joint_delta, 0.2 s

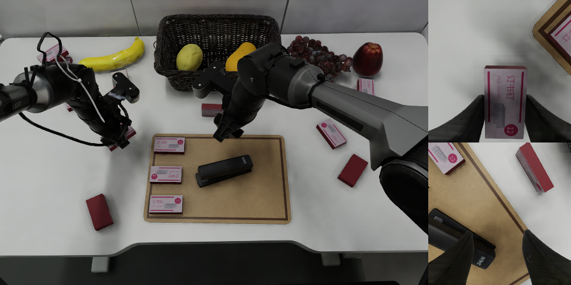R joints 39 115 -86 3 53 -18, 346 -32 107, 13 18 -98, 82 -57 0, 48. L joints -10 108 -64 -2 43 41, 351 218 51, 9 -9 -99, -73 -68 0, 36. Camera 2 -2 699, 45 1 -89, 1 -100 -1

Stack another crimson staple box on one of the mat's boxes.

R386469541506518576499 L415513435483559707488
